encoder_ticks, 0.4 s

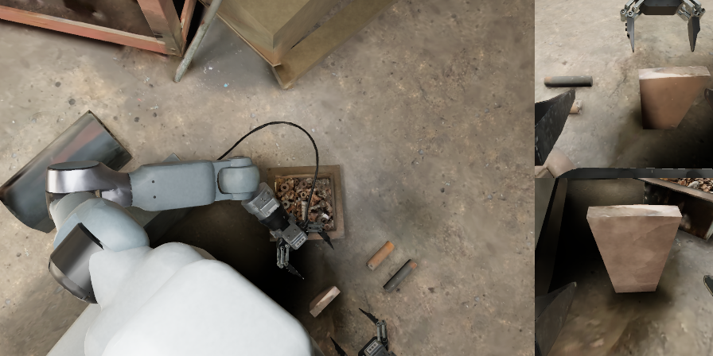R joints -91 35 7 79 14 40 -47, 148 -222 119, 13 86 -50, 99 -14 2, 100. L joints 62 -55 15 -92 -5 -9 51, 217 -77 188, -11 -91 -39, -99 12 -2, 101. Camera 130 13 1455, 14 11 -98, 63 -78 0
1014,2447,2123,2946,2211,2506,1516,100,2754,1425,2224,1000,1987,1945,2626,101

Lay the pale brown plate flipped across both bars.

1056,2511,2100,2916,2156,2484,1523,101,2754,1425,2224,1000,1987,1945,2626,101
